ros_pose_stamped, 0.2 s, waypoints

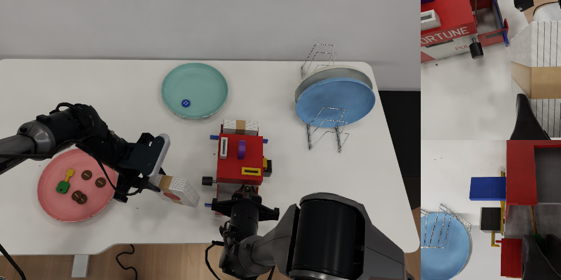R 237 -103 101, 78 -17 -61, 18 98 -5, 14. L 235 97 180, -15 -51 -85, -95 30 -1, 28. Camera -2 1 854, 44 -2 -90, -1 -100 2
right_pose: {position: {x: 0.2370, y: -0.1029, z: 0.1005}, orientation: {x: 0.069, y: 0.894, z: -0.060, w: 0.438}}
right_gripper: {position: 0.0140}
left_pose: {position: {x: 0.2348, y: 0.0974, z: 0.1803}, orientation: {x: 0.568, y: -0.776, z: 0.166, w: 0.219}}
left_gripper: {position: 0.0279}

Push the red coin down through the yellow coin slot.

right_pose: {position: {x: 0.2350, y: -0.1044, z: 0.1014}, orientation: {x: 0.074, y: 0.892, z: -0.060, w: 0.442}}
right_gripper: {position: 0.0000}
left_pose: {position: {x: 0.2348, y: 0.0973, z: 0.1807}, orientation: {x: 0.571, y: -0.776, z: 0.163, w: 0.213}}
left_gripper: {position: 0.0169}
